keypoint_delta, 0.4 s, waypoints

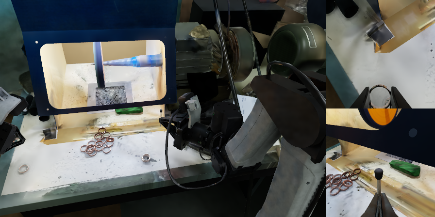R 37 464 450, -81 19 56, 58 13 80, 2. L -338 477 374, 17 83 53, 94 2 -34, 22. Camera 564, 5 68 73, 100 -7 0

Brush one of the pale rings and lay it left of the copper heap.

R502503503504504505499504497 L489552508460503509500504488
